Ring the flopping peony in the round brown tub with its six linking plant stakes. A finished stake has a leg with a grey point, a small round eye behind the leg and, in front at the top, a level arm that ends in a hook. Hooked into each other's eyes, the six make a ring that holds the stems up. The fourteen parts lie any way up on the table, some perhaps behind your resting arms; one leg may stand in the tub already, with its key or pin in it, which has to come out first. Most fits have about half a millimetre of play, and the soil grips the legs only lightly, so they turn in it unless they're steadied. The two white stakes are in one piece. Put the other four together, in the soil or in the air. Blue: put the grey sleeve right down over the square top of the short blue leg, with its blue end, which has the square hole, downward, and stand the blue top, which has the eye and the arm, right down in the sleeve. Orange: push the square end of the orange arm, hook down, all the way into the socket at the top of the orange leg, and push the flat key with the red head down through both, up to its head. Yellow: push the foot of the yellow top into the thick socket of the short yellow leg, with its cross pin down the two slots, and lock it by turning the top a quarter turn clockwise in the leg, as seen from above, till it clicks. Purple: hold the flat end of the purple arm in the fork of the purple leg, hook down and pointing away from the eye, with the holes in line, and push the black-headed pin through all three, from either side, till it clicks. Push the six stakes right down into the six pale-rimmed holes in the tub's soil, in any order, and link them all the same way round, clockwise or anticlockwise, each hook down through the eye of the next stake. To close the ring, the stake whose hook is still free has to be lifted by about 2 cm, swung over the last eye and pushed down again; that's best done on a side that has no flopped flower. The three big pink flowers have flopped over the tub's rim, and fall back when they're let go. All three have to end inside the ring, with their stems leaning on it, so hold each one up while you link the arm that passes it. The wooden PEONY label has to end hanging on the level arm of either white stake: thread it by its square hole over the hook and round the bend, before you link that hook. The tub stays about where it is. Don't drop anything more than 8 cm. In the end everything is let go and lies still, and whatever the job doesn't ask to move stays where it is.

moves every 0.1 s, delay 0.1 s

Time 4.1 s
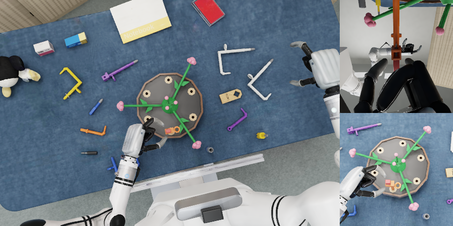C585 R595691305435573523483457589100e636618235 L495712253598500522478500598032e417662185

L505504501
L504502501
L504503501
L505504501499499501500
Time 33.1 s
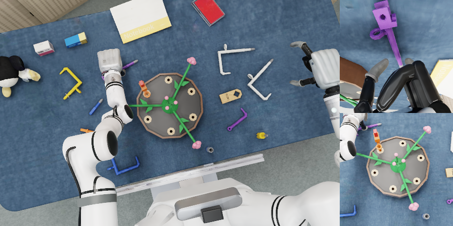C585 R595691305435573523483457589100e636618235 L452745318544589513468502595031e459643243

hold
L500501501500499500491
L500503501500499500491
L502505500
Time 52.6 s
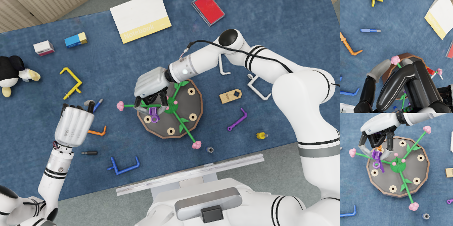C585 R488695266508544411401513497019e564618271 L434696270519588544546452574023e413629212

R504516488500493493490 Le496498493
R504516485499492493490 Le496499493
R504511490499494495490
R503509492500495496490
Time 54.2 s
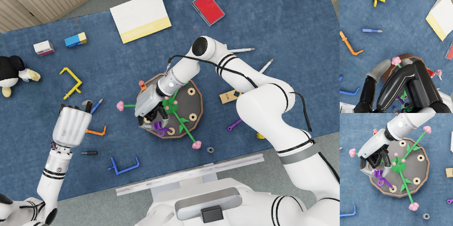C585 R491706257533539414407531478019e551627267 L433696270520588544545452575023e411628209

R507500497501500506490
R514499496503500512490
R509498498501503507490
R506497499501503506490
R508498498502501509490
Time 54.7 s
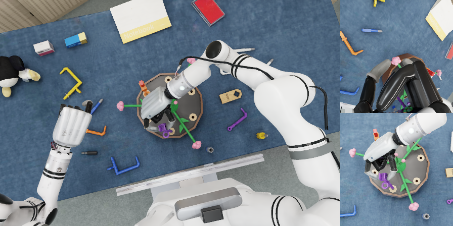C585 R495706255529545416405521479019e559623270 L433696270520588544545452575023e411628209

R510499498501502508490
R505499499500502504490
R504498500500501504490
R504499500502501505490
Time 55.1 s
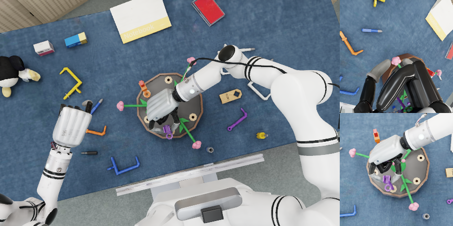C585 R498706254524549416403512479019e566622272 L433696270520588544545452575023e411628209

R506499499501501505490
R506498499501501506490
R506499499501501506490
R503499499
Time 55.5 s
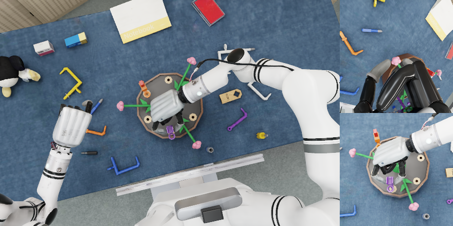C585 R501706254520553418402505480019e572622272 L433696270520588544545452575023e411628209

hold
R499499502
hold
hold
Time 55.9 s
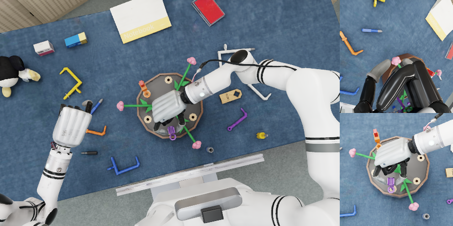C585 R501706254519554418402503480019e573623273 L433696270520588544545452575023e411628209

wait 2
R501501501
R501502501
R501502500
R501502499
R501503499
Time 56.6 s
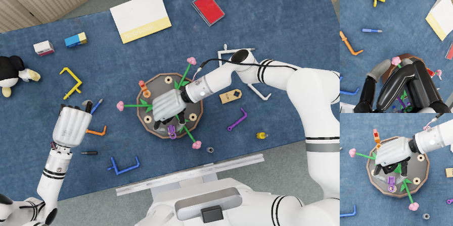C585 R501706254518554418402503481019e574623273 L433696270520588544545452575023e411628209

R501503498
R501503498
R500503498
R500504498
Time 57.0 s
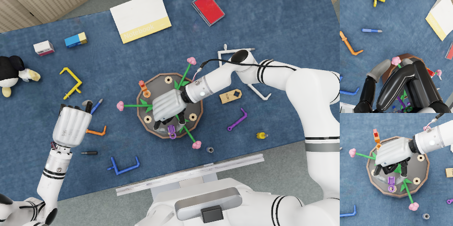C585 R501707254518554418402503481019e574624273 L433696270520588544545452575023e411628209

R501504498
R501504499
R501503499
R500503498
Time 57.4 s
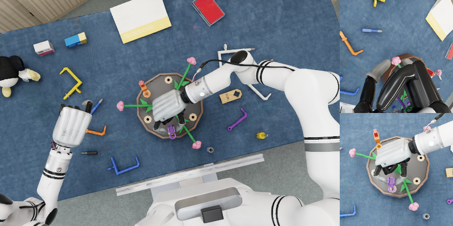C585 R501708254518554418402503481019e573625273 L433696270520588544545452575023e411628209

R500503498
R501506499
R501508500
R500507499
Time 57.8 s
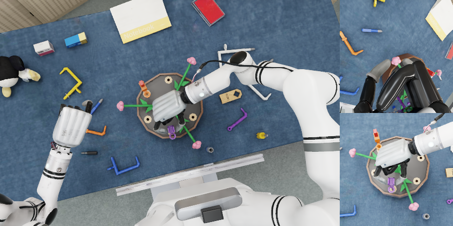C585 R501710254518554417402503481019e573626273 L433696270520588544545452575023e411628209

R500506499
R501507499
R501506499
R500507499
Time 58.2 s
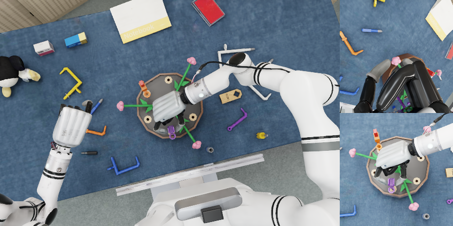C585 R501712254518554418402503481019e573628272 L433696270520588544545452575023e411628209

R500508499
R501506499
R501506499
R500508499
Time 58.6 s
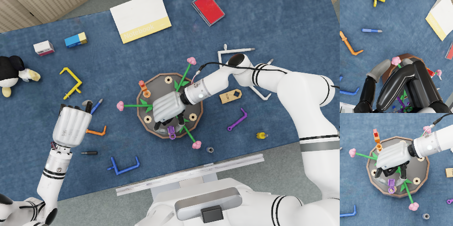C585 R501714254518554417402503481019e572630272 L433696270520588544545452575023e411628209

R500507499
R501505499
R501505499
R501504499
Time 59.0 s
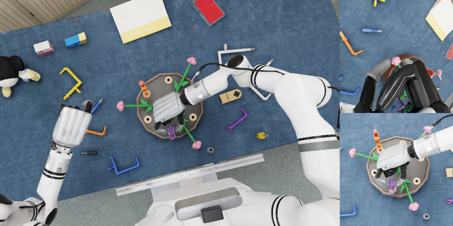C585 R501716254518554417402503481019e572632272 L433696270520588544545452575023e411628209

R500504499
R500504499
R501503499
R501503499
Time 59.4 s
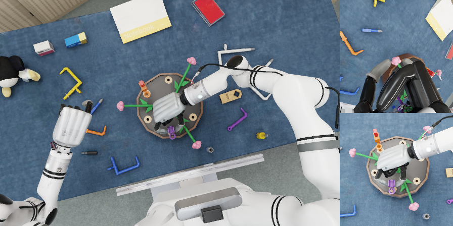C585 R501717254518554418402503481019e571633272 L433696270520588544545452575023e411628209

R500503499
R500504499
R500500500
hold
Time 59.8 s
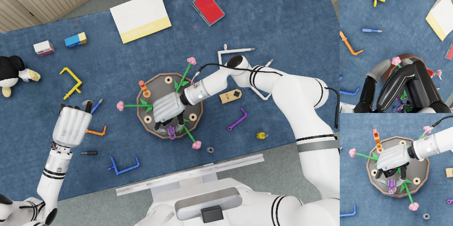C585 R501717254518553417402503481019e571634272 L433696270520588544545452575023e411628209

hold
hold
hold
R500501500500500500525 L500500500500500500511
R500501500500500500525 L500500500500500500511
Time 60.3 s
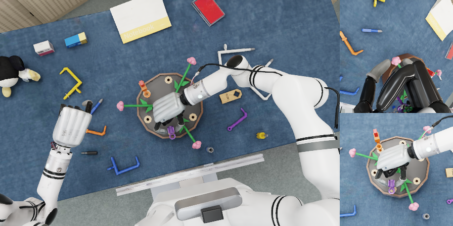C585 R501717254518554417402503481020e571633272 L433696270520588544545452575025e411628209

R500500500500500500516 L500500500500500500507
R500500499500500500505
hold
hold
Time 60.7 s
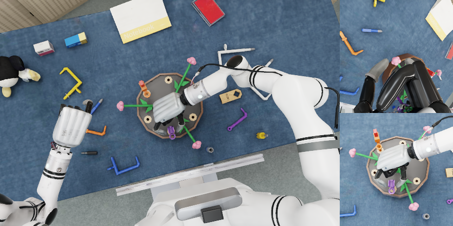C585 R501718254518554417402503481031e571633272 L433696270520588544545452575031e411627209

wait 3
R500494501 L511496498495504499500
R500487501 L523491495489509497500
R499483502 L528488494486512497500
R499483503 L527489494486512498500
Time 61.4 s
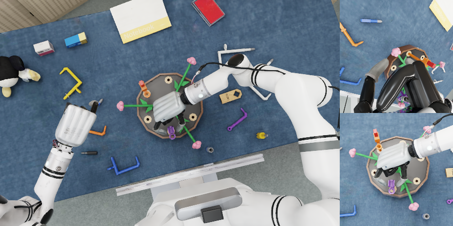C585 R501714254518554418402503481032e572630272 L439694268526591533550458576031e413620212

R502484506500501501500 L527492494487512498500
R505484508 L528494494487512498500
R512487514500503502500 L528498494486512498500
R518491519501505503500 L527500495486512498500
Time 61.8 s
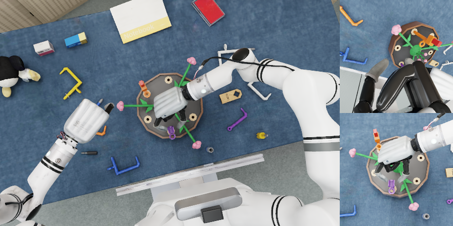C585 R503708258516554417402502482032e574626273 L451691265535593508561471574031e419605217

R525495522501506502500 L524503495488511499500
R528495521501506502500 L522503496490510499500
R525496518501505502500 L517504496491508499500
R525496517501505502500 L517504496492508499500
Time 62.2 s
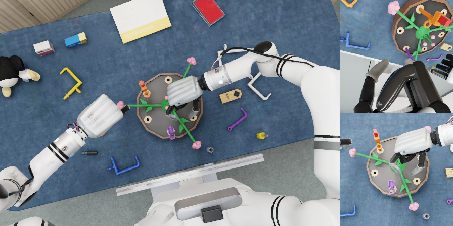C585 R512706266507556418400499490032e583624272 L461691263538592487570481568031e426599222

R528496518501506502500 L520505495491509498500
R527497518501506501500 L519505496491508498500
R528497516501505501500 L518505496491508499500
R530496516502505502500 L519505495490509499500
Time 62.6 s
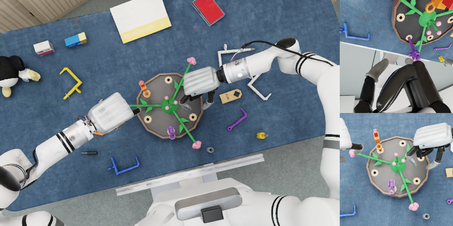C585 R523704273500558418400497498032e591624271 L469693262538588471577487563031e431598226

R529497515502505501500 L518505496491509498500
R529497513501505501500 L518506496492509498500
R532497512502505501500 L521506495491509498500
R532498511502505500500 L521505495492508498500
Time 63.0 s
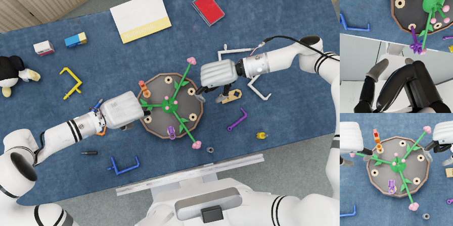C585 R535703279493560420400495505032e598624269 L476695260536581454584493554031e437600231

R517498505 L523508495490510498500
R504499501 L527511494487512497500
L530515493487513496500
L529518492487512497500
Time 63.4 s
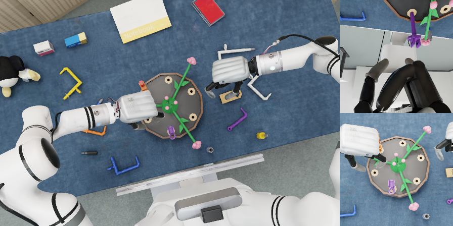C585 R541703282490561421401495509032e602624268 L486699258532571437590498543031e443606237

L519512494492508498500
L515510496494507498500e506519506
L514511496493506498500
L515512495494506498500
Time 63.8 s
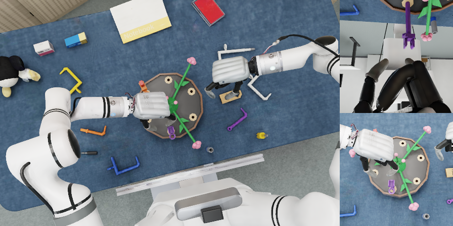C585 R541703282490561421401495509032e602624268 L494704257526561425594500533031e448616242

L512509495495505498500
L508506497497503499500
L506505497497503499500
L506504498497503499500
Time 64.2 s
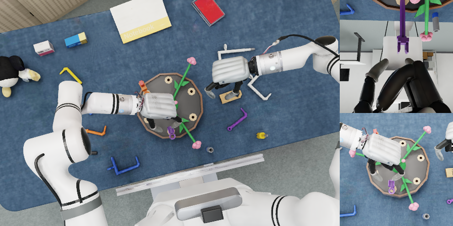C585 R541703282490561421401495508032e602624268 L498707256523556420596500528031e450624243

L507505497497503499500
L507504497497503499500
L507504497497503499500
L506504498497502499500
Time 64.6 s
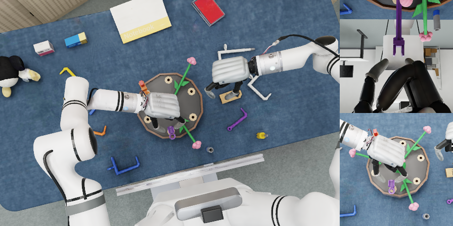C585 R541703282490561421400495508032e602624268 L500709255520552417597501524031e452628244

L503503498
L501501498
hold
hold
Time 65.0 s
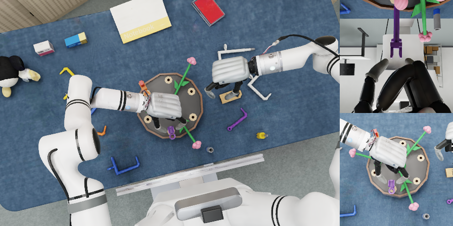C585 R541703282490561421400495508032e602624268 L501710255519550416597500523031e453631243

L501503499
L501506499
L500506498
L500506499
L500507499500499499500
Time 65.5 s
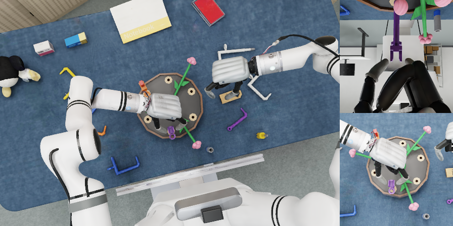C585 R541703282490561421400495508032e602624268 L501712254519550416597500523031e452633243

L500506499
L501506500
L501507500
L501506499
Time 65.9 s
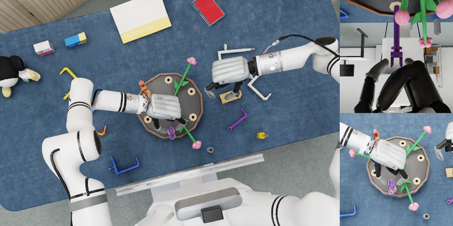C585 R541703282490561421400495508032e602624268 L501715254520550416597500523031e452636243

L501505499
L501505500
L500504500
L500503499
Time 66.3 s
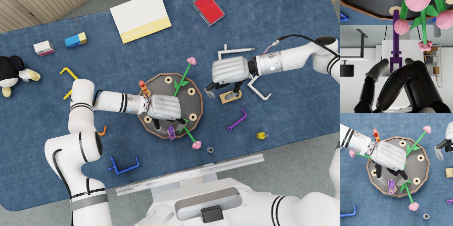C585 R541703282490561421400495508032e602624268 L501717254521550416597499523031e452639242

hold
hold
hold
hold
L500500500500500500466
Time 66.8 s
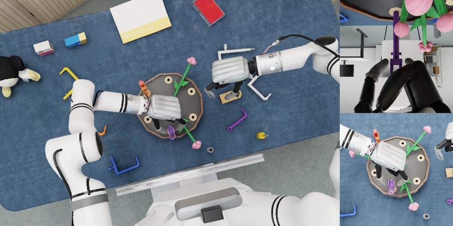C585 R541703282490561421400495508032e602624268 L501717254521550416597499524031e452639242

L500500500500500500466
L500500500500500500486
L500500500500500500486
L500500500500500500486
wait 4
L500501500500493500490
L500501500500485500490
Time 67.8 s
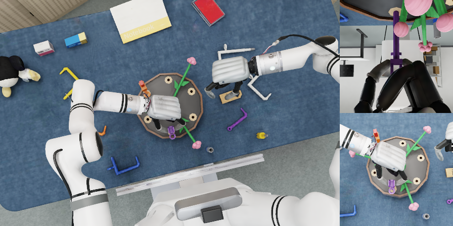C585 R541703282490561421400495508032e602624268 L501717254522550416597499525020e451638242

L500501501499482501490
L500501501499482501490
L500501500499482501490
L500501500499481501490
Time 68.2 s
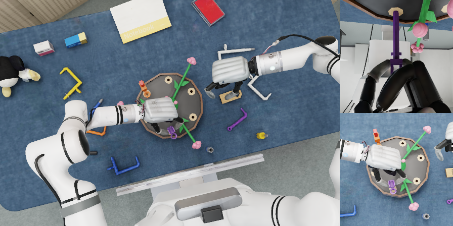C585 R541703282490561421400495508032e602624268 L501717254541550424588499547020e446630242

L500501500499481501490
L500501501499482500490
L499501501499482500490
L500501500499481500490
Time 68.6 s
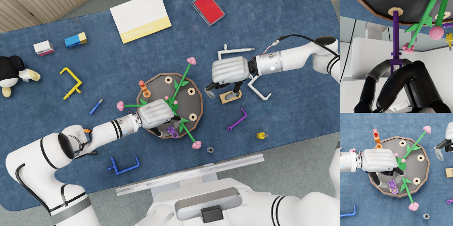C585 R541703282490561421400495508032e602624268 L501717254559551437573499568020e440626239

L500501500498481500490
L500501501498481500490
L500501500499482500490
L499501500499482500490
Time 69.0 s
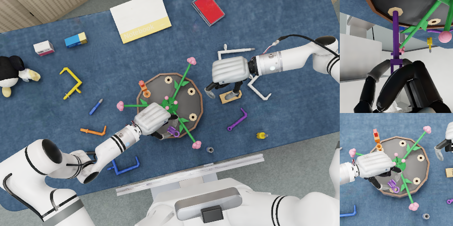C585 R541703282490561421400495508032e602624268 L502717254573551455553499585020e434627235

L499501500498481499490
L500501500498481499490
L500501500499489500490
L500501500499496499490e495505495
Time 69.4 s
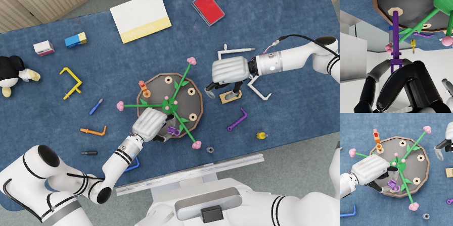C585 R541703282490561421400495508032e602624268 L501717254582550474531499595020e430634232

Le496501496
hold
hold
hold
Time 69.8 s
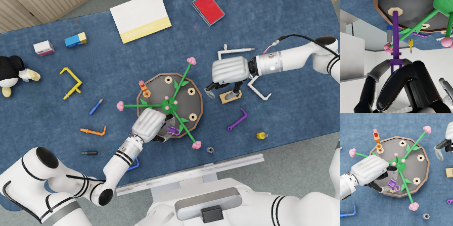C585 R541703282490561421400495508032e602624268 L501717254583550475529499596020e429635231

L500501499500501501525
L500501499500500501525
L500501499499500500514
L501499500500500499505
hold
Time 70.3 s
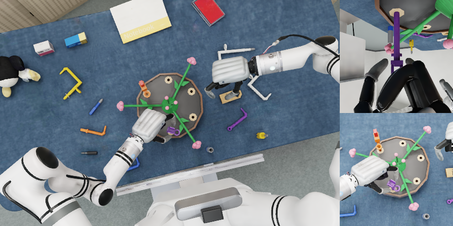C585 R541703282490561421400495508032e602624268 L501718254583550475529500596033e429635231

hold
hold
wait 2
L495496502
L489493504
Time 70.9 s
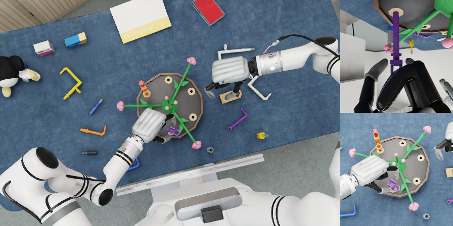C585 R541703282490561421400495508032e602624268 L501717254583550475529499596033e429634231

L484492506
L483491506
L477491512502497504500
L472492517503494508500
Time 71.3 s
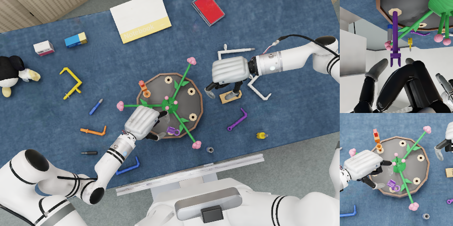C585 R541703282490561421400495508032e602624268 L495714257583550476528499596033e427628230

L478494514502495506500
L478496517503494508500
L474497520504492511500
L477495520503492509500
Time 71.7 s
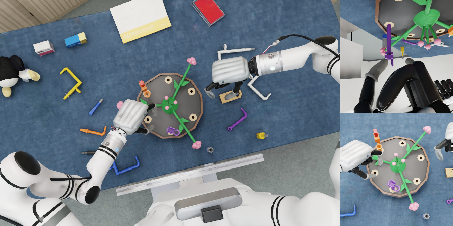C585 R541703282490561421400495508032e602624268 L485712263578561485520498598033e426622229

L477496520503492508500
L474496522504491510500
L477496519504492509500
L478496518503492509500
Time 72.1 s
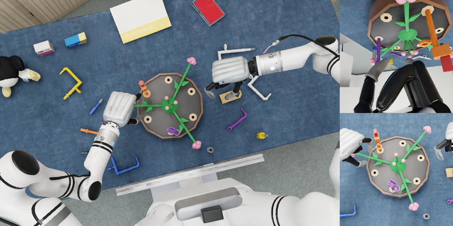C585 R541703282490561421400495508032e602624268 L474711272570572497509495599033e427619230

L474498520503491511500
L478498518503492509500
L477502514502492509500
L471506513501491512500
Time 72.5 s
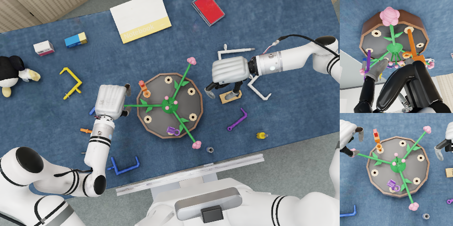C585 R541703282490561421400495508032e602624268 L465710279558581508499492600033e430618232

L477505510501492509500
L479508505499492508500
L473514502498491511500
L478513502498492509500e503511503
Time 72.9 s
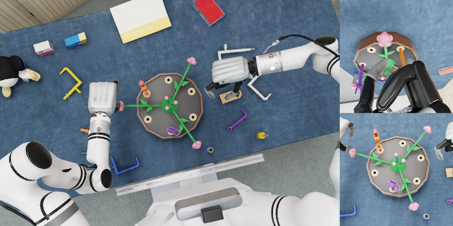C585 R541703282490561421400495508033e602624268 L454714282544589514488491599033e433620235

L481515497497492507500
L477520493496491508500
L478520492495492508500
L480519492495492507500
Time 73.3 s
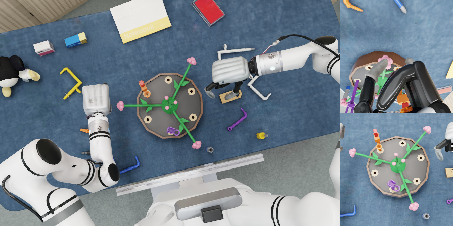C585 R541703282490561421400495508033e602624268 L444721280530594513478494597033e435626236

L477521492495492508500
L478522491495492508500
L478523490495491508500
L478523490495491508500
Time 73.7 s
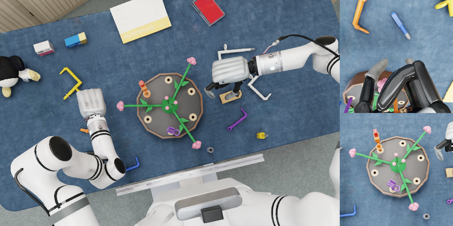C585 R541703282490561421400495508033e602624268 L435729277518598509467497594033e438632237

L480521490495492508500
L489513493497495504500
L491511495497496503500
L489511496497496504500
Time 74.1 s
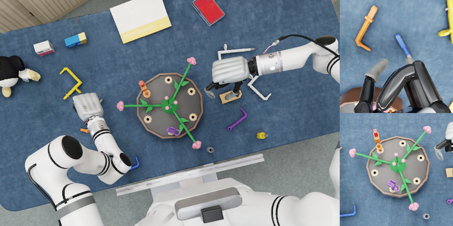C585 R541703282490561421400495508033e602624268 L428736274507600505459499591033e441638238

L491511495497496503500
L493509495498497503500
L493507496499498502500
L494506497499498502500
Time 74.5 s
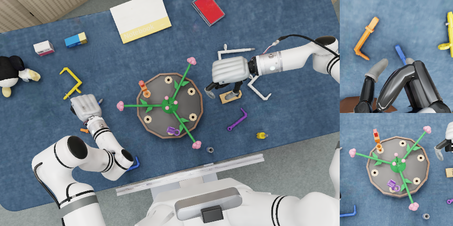C585 R541703282490561421400495508033e602624268 L424740272502600502454499589033e442642238

L494506498498498502500
L496506497498498502500
L496505497
L497505498499498501500
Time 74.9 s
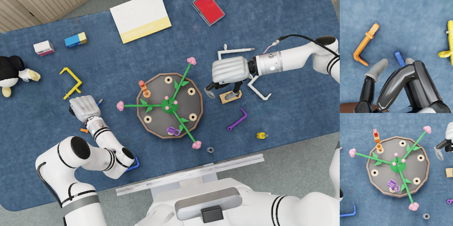C585 R541703282490561421400495508033e602624268 L422742271499600500452500588033e443644238

L498502499
L500501500
hold
hold
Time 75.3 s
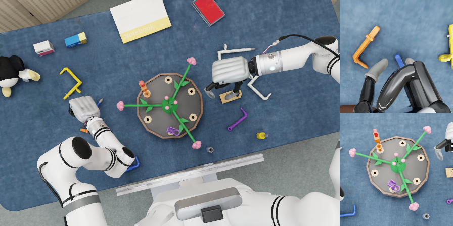C585 R541703282490561421400495508033e602624268 L421743271499600499451500587033e444645237

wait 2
L503503505500500500489
L505506508500500500489
L507507507
L505506505
